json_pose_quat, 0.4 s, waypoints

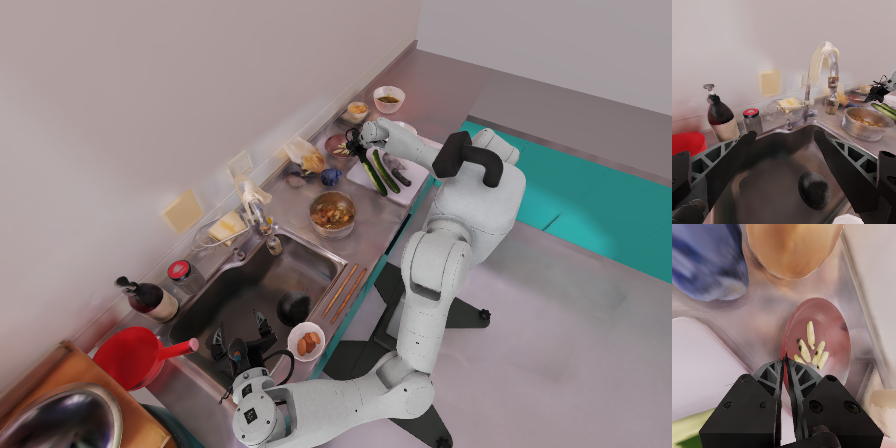R 549 -384 51, 54 -12 -83, 66 -55 51, 4. L 356 501 264, 82 -49 -29, -51 -86 1, 82. Camera 24 552 993, 31 -48 -82, -84 -54 -1
{"right": {"position": [0.549, -0.384, 0.051], "rotation": [0.185, 0.852, 0.437, 0.222], "gripper": 0.004}, "left": {"position": [0.356, 0.501, 0.264], "rotation": [0.161, 0.775, -0.212, 0.574], "gripper": 0.082}}

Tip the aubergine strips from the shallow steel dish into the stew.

{"right": {"position": [0.532, -0.361, 0.118], "rotation": [0.190, 0.812, 0.499, 0.234], "gripper": 0.000}}
